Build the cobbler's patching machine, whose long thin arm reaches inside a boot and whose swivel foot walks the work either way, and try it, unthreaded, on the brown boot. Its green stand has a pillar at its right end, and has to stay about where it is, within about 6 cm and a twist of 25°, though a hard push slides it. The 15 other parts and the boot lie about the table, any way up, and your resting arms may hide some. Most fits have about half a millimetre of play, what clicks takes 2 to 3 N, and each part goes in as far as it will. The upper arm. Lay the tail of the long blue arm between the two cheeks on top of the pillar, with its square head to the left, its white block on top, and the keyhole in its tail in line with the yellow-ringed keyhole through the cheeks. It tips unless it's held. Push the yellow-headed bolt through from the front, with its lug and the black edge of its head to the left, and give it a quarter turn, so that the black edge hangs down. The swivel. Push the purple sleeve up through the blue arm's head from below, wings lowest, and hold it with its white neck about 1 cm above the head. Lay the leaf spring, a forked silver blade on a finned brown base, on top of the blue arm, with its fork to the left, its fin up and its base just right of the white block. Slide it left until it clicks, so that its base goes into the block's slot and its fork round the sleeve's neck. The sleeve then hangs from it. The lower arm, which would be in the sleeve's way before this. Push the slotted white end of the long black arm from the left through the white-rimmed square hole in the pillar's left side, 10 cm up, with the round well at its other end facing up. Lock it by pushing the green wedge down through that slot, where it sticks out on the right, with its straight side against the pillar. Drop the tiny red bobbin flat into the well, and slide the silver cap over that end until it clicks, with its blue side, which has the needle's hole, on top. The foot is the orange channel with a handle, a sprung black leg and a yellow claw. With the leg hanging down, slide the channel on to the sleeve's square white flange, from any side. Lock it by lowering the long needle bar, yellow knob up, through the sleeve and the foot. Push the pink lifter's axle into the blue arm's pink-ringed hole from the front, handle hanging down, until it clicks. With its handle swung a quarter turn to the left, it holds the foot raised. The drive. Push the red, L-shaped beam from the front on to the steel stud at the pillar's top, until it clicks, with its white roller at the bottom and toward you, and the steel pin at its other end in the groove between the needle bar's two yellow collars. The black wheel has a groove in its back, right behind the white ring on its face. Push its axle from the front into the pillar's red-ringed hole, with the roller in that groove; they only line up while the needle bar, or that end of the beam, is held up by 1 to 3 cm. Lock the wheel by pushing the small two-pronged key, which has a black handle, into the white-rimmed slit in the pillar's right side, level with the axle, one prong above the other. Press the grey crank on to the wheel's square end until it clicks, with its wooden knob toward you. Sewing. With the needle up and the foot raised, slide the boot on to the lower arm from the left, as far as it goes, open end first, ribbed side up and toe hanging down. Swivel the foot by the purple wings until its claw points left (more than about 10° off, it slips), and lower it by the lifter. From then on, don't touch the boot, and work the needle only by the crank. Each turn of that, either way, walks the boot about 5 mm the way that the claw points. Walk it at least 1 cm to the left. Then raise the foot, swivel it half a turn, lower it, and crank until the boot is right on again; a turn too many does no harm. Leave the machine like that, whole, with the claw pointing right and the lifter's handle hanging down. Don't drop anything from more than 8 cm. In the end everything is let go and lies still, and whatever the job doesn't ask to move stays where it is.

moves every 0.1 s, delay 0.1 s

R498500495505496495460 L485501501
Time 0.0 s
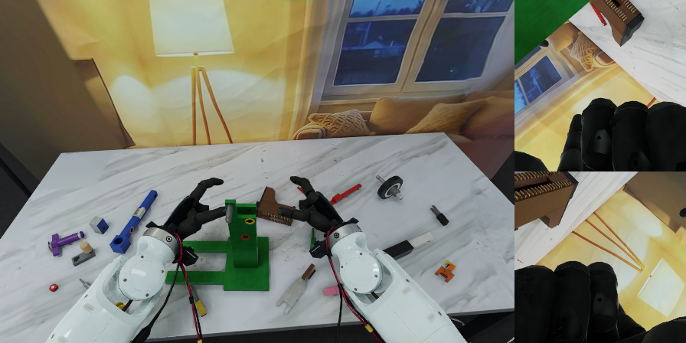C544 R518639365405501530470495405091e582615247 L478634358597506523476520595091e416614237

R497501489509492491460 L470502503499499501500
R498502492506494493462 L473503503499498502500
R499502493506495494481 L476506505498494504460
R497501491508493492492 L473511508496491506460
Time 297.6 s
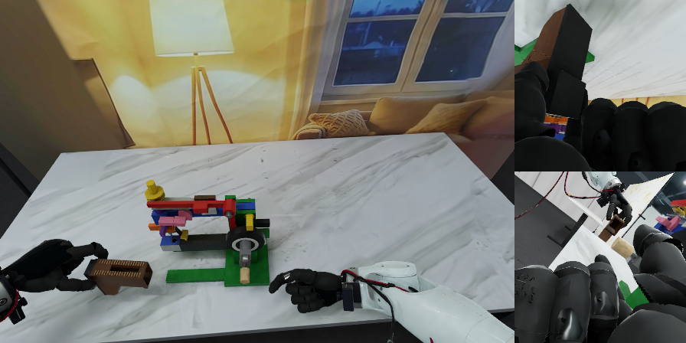C544 R510645317418445517556417504035e600604252 L411642323569573499503499600036e380576216

R490501494491507507500 L484515533499496498490
R492500495494504505500 L489508524500497499490
R493500495494504505500 L497509525501497499490
R492499497492507506500 L501514529
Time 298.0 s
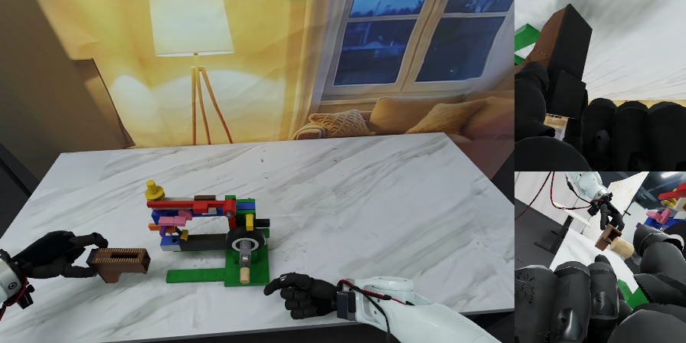C544 R508646315423443528561421508035e599606248 L406647332570572501499499600036e381581224

R490501495491507507500e490510482 L503516531500497498490
R488501493490508508500e487511479 L502512530501497498490
R487501495488511510500 L502511526
R491500494492507507500 L500506516
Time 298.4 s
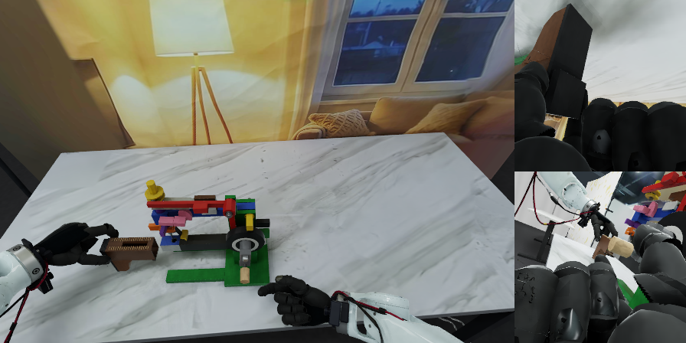C544 R504646315432441544569428510035e595609242 L407653342571571503496499600036e386590232

R491500494492506507500 L499501507
R490499497489510508500 L498500502
R485501493486511510500
R485501492486511511500
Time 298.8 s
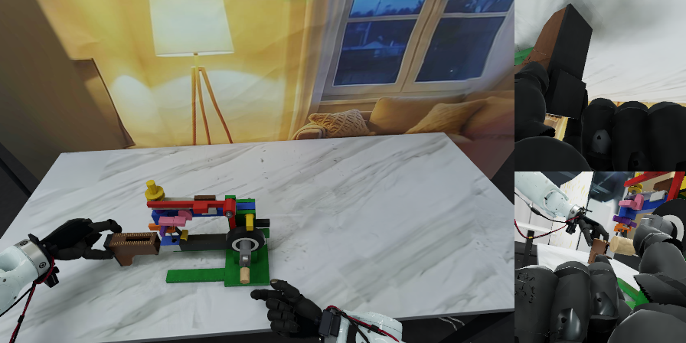C544 R500647313446444563578438511035e591612234 L407654345571570504496499600036e388593235

R487500494488510510500
R489500495490509508500
R491499496492508507500
R492499496492507506500
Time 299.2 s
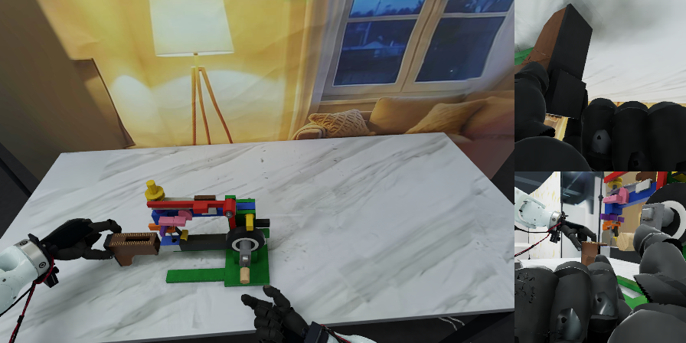C544 R496648311461450578585448509035e585614226 L407654345571570504496499600036e388593235

R492499497492507506500
R492499497493507507500
R493499497494505505500
R496499498497502503500
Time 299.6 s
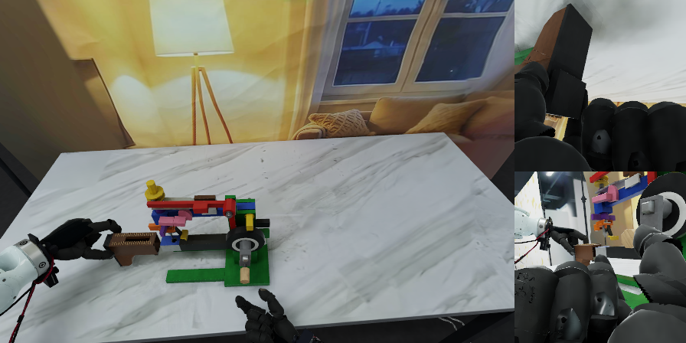C544 R494648310470456585589454507035e582615222 L407654345571570504496499600036e388593235

R499497499
R500498500
hold
hold
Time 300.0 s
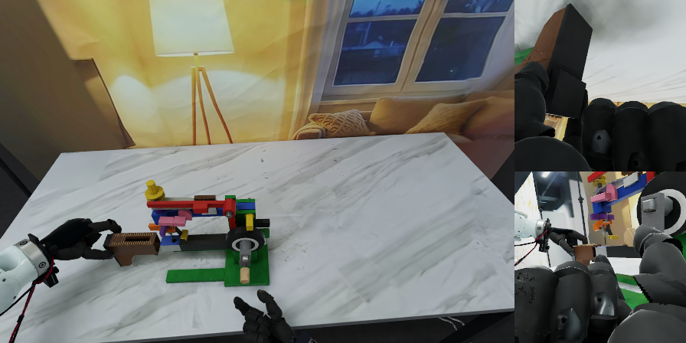C544 R493648310472457586589456507035e580615221 L407654345571570504496499600036e388593235

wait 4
R497497508501500500500
R495495516503500500500
R497496514
R497496511
R497496511
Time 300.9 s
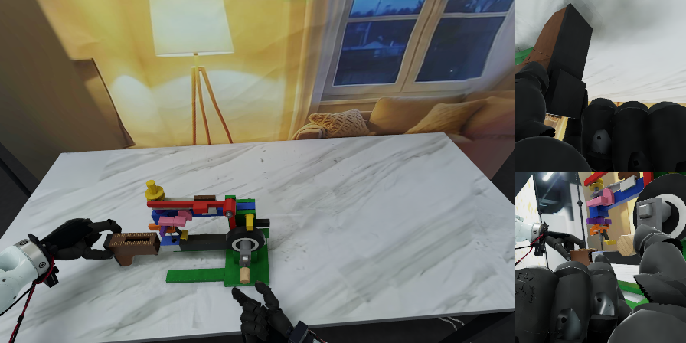C544 R492647314472454585590456506035e579616223 L407654345571570504496499600036e388593235

R498495510
R499496509
R498496507
R498495508
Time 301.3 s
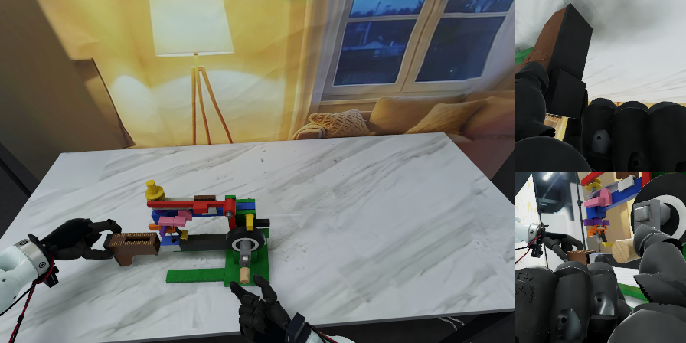C544 R491645318472455585590456506035e578617225 L407654345571570504496499600036e388593235

R499496506
R500499506501500500488
R501502507501500500488
R501503506500500500488
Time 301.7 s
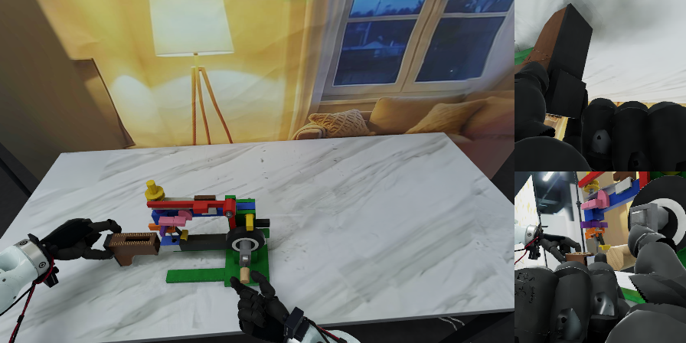C544 R490644320472454584590456506027e577617227 L407654345571570504496499600036e388593235

R501502504500500500494
R501501502500500500482
R501500501500500499485
R501500501500500499486
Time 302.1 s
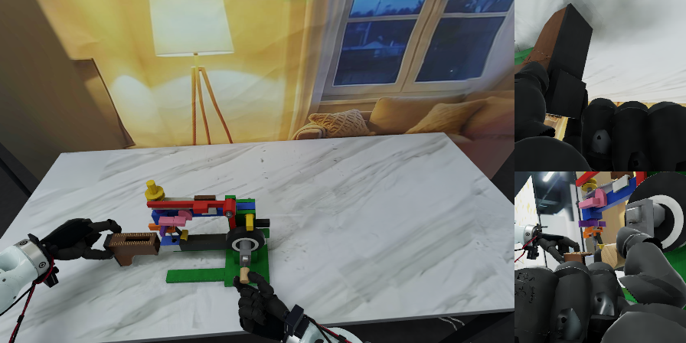C544 R490645321472454584590456506017e577617228 L407654345571570504496499600036e388593235

R501500501500500500486
R501500501500501500486
hold
hold
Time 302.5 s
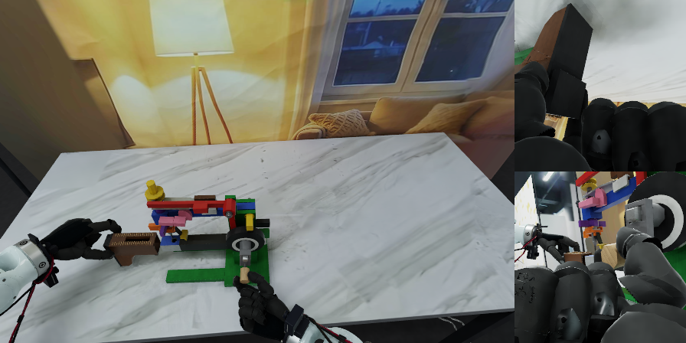C544 R491645321472454585590456506017e577617228 L407654345571570504496499600036e388593235

hold
hold
R497500500
R494499500
R489496500
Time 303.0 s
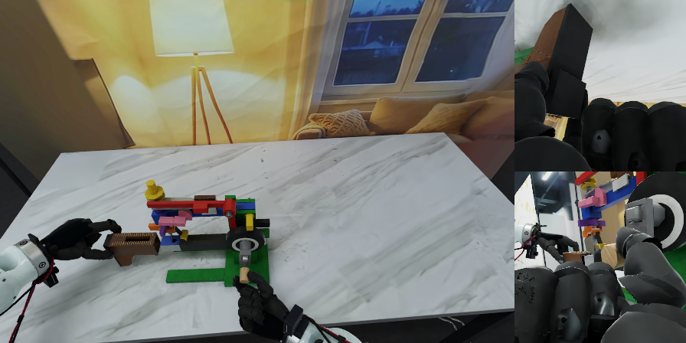C544 R490645321473454585590456505017e576617227 L407654345571570504496499600036e388593235

R485494500
R484489500
R486486500
R489484500
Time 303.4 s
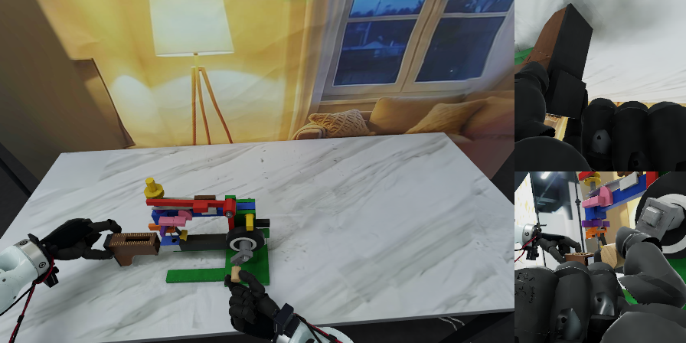C544 R485642321472455585589455505017e574618227 L407654345571570504496499600036e388593235

R492482500
R496484500
R499487500
R501493500
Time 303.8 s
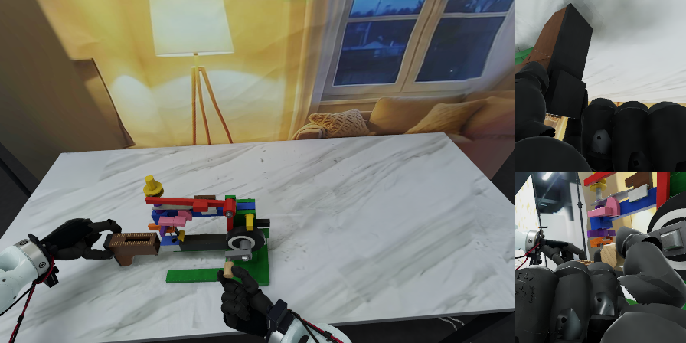C544 R482637320473454585590456505017e574618226 L407654345571570504496499600036e388593235

R501497500
R501500501
hold
hold
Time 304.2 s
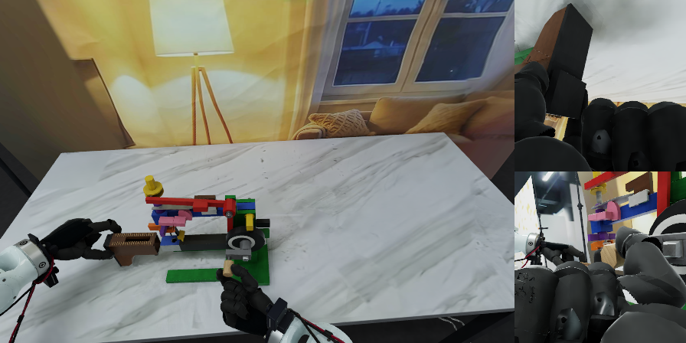C544 R483636320473454585590456505017e574618226 L407654345571570504496499600036e388593235

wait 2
L505501499500500498490
L509502499500500497490
L510503499500501497490
L507502499
L506500500
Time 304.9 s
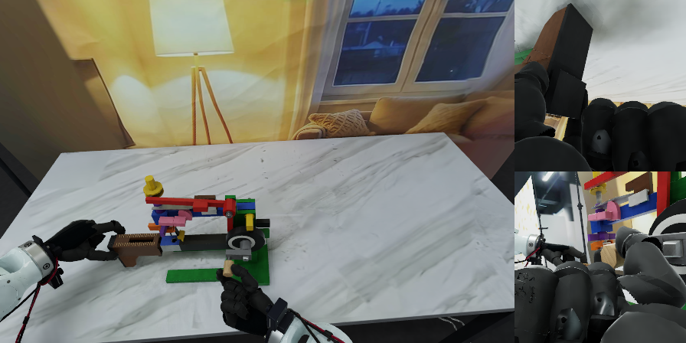C544 R483636320473454585590456505017e574618226 L410655345573568503496499600036e389594235

L507499501
L508500500
L508500499
L506500499
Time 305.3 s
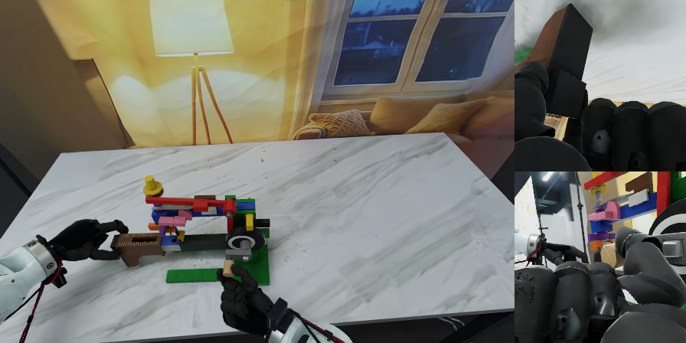C544 R483636320473454585590456505017e574618226 L412655345573569503496499600036e389594235

L504500499
hold
hold
L510500500
L520500500
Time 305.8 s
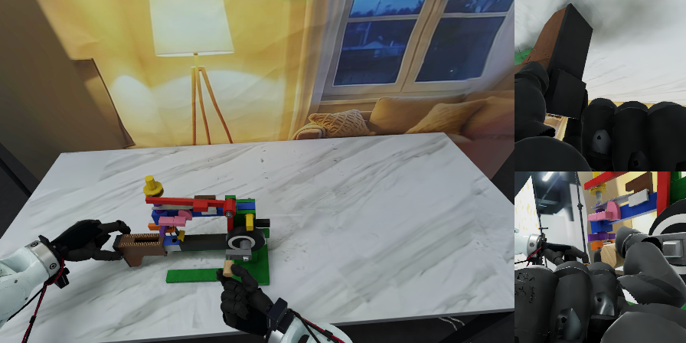C544 R483636320473454585590456505017e574618226 L413655345573569503496499600036e389594235

L526500499
L527500499
L526500499
L524500499
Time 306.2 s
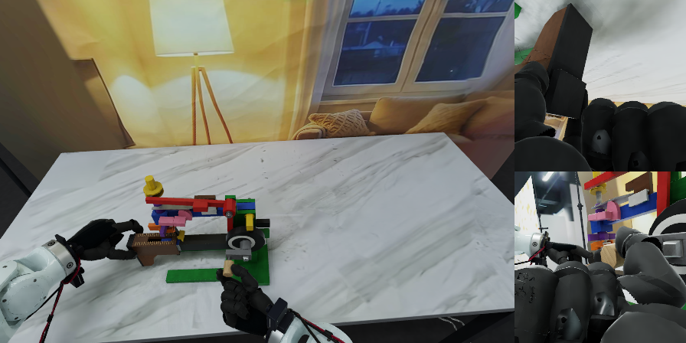C544 R483636320473454585590456505017e574618226 L422655346573568504496499600035e391596234

L517500499
L513500499
L511500500
L512500499
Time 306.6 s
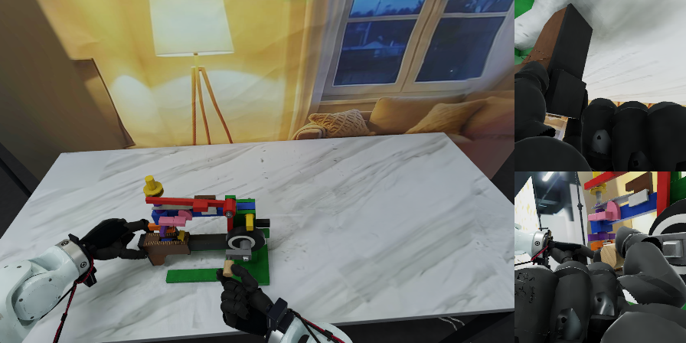C544 R483636320473454585590456505017e574618226 L428655346573568503496499600035e392598233

L510500499
L509500499
L506501500
L506501500
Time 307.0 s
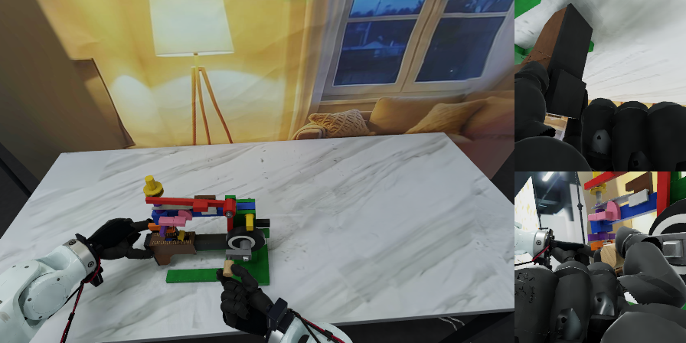C544 R483636320473454585590456505017e574618226 L432655346573568503497499600035e393599233

L507500500
L507500500
L505500499
hold
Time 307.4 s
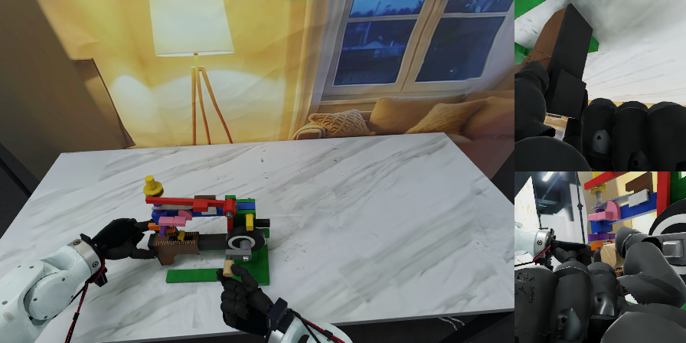C544 R483636320473454585590456505017e574618226 L434655346573568503496499600035e394599233

hold
hold
L501500500500500500514
L500500500500500500509
L497503500500500500519
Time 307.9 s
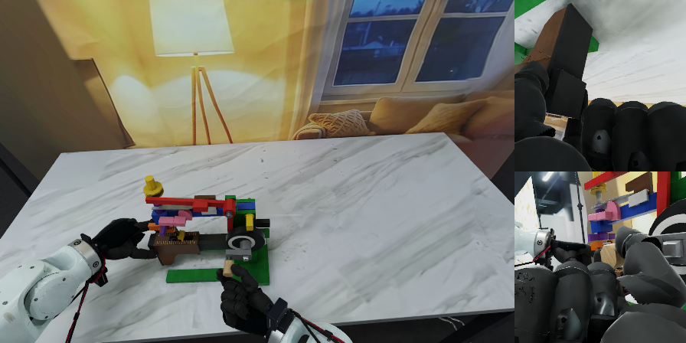C544 R483636320473454585590456505017e574618226 L434655346573568503496499600039e393599233

L492506501500500500512
L482495501500500500506
L474482501
L473469495507497499494
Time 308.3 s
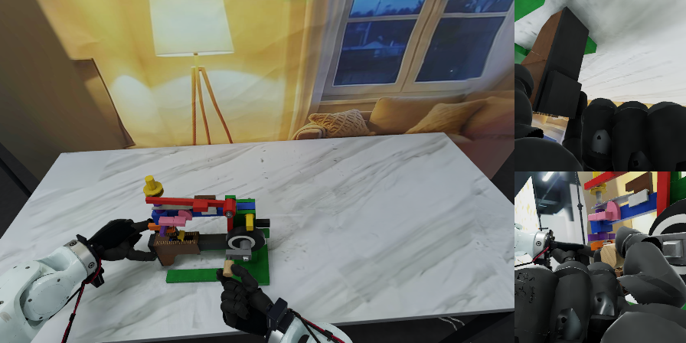C544 R483636320473454585590456505017e574618226 L429652346574567503497499600049e392597231

L478465488514496498494
L486468480516496496500
L488470479517495496500
L494475479518495496500
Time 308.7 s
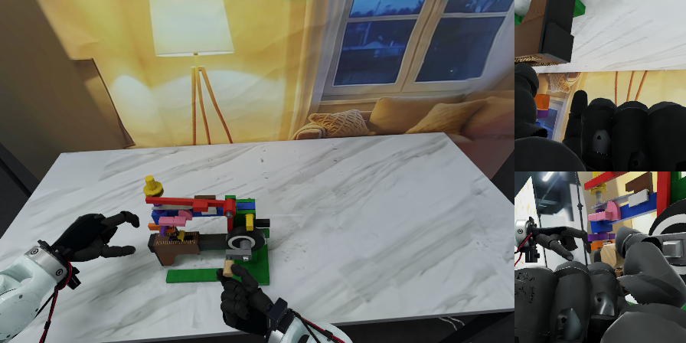C544 R483636320473454585590456505017e574618226 L424637340576561523491475596046e389592221

L498478479518495496500
L511489480517494496500
L520497481518494497500
L530504482517495497500
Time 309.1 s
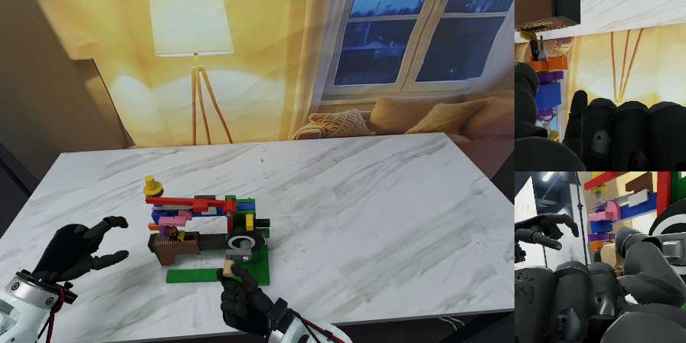C544 R483636320473454585590456505017e574618226 L426631334576551541484453587046e392593212

L533508485516495497500
L524508490511496497500e525520493
L520508493509497498500
L519507495510496500500
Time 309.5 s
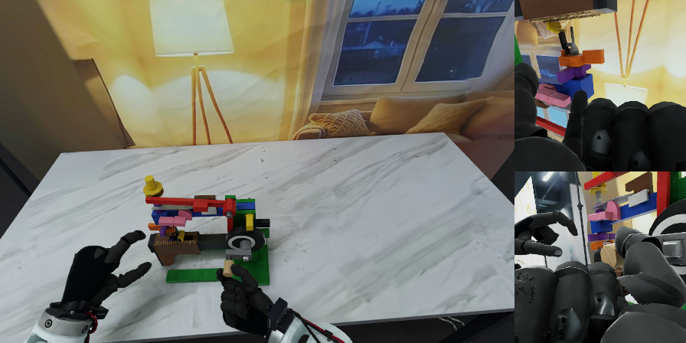C544 R483636320473454585590456505016e574618226 L438632329574539555478436574046e402602208

L521508494508497500500
L517507496507498500500
L509505498504498500500
L507504499503498500500
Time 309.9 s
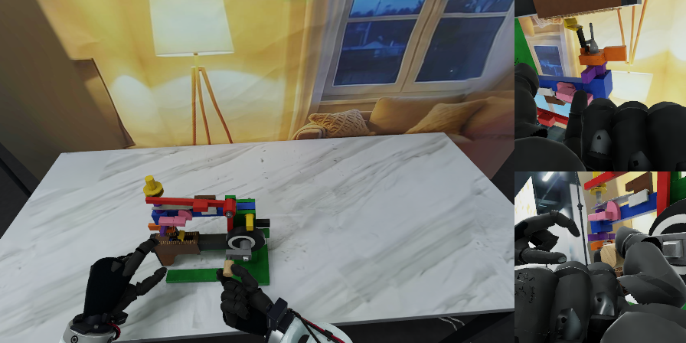C544 R483636320473454585590456505016e574618226 L445634327572532562476428565046e409607209

L508503498504499500500
L508504498504499500500
L506504499503499500500
L506504499503499500500
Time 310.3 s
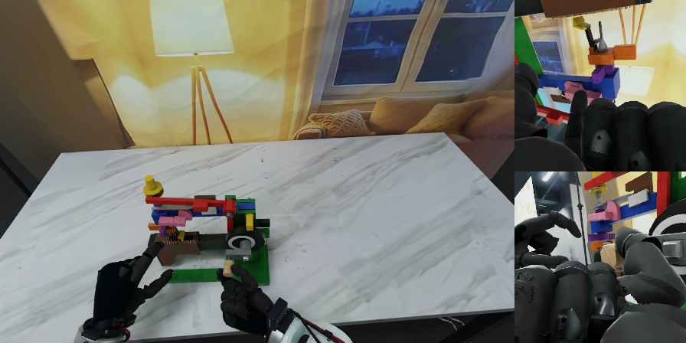C544 R483636320473454585590456505016e574618226 L449635326571529565475424561046e413609209

L506503499503499500500
L506503499502498500500
L503502499
L501502500
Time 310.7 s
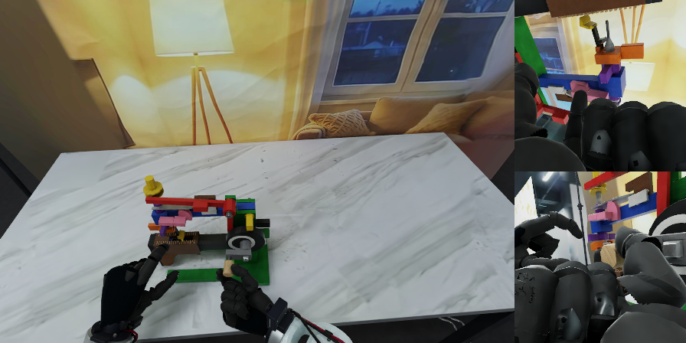C544 R483636320473454585590456505016e574618226 L451636325570526567474423558046e415610210

hold
hold
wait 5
L499501513
L499501526
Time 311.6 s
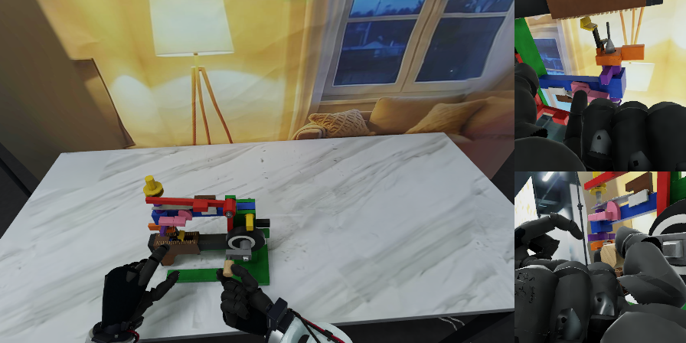C544 R483636320473454585590456505016e574618226 L451637327570527567474423558045e415611212

L495500525497503499500
L491499517493505498500
L484498506488507497500
L481495500486509495500
